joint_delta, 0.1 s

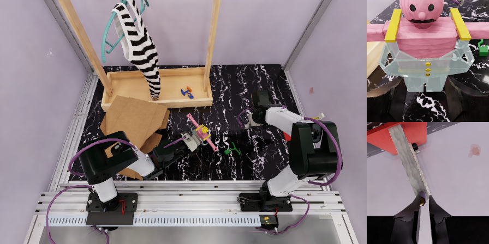R joints 3 94 52 -28 48 -91, 326 -440 120, 27 -73 -63, 94 5 35, 14. L joints -59 103 24 73 -7 17, 253 -39 97, 62 -78 -9, -76 -57 -30, 54. Camera -118 7 853, 51 2 -86, 0 -100 -2

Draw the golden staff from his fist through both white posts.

R501503502497502500486 L500500500500500500460
